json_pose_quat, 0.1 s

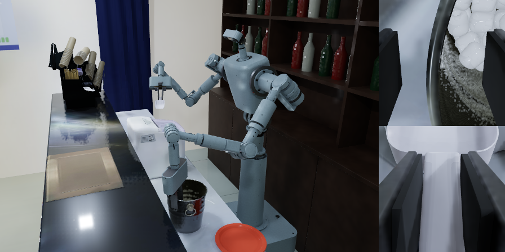R 406 -450 353, 25 75 -61, 95 -31 0, 17. L 605 525 170, -6 -6 -100, -71 -70 9, 40. Camera 972 1676 953, -32 -88 -34, -94 34 0
{"right": {"position": [0.406, -0.450, 0.353], "rotation": [0.257, -0.728, -0.526, -0.356], "gripper": 0.017}, "left": {"position": [0.605, 0.525, 0.170], "rotation": [0.040, 0.922, -0.384, -0.018], "gripper": 0.040}}

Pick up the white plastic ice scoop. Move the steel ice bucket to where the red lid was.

{"right": {"position": [0.404, -0.417, 0.354], "rotation": [0.252, -0.728, -0.533, -0.350], "gripper": 0.000}, "left": {"position": [0.605, 0.525, 0.183], "rotation": [0.041, 0.922, -0.383, -0.019], "gripper": 0.081}}
